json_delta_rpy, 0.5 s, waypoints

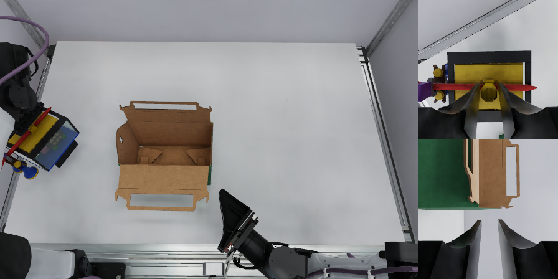R 161 -39 185, 64 77 -1, 2 -1 100, 24. L 331 429 233, 28 63 -72, 89 -45 -4, 20. Camera 1 -7 860, 42 0 -91, 1 -100 0

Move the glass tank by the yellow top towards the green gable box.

{"right": {"position": {"x": 0.0, "y": 0.0, "z": 0.1}, "rotation": {"roll": -0.1, "pitch": -0.1, "yaw": 0.0}}, "left": {"position": {"x": 3.7, "y": 4.9, "z": 35.0}, "rotation": {"roll": 2.1, "pitch": -3.6, "yaw": 0.4}, "grip": 0.00}}
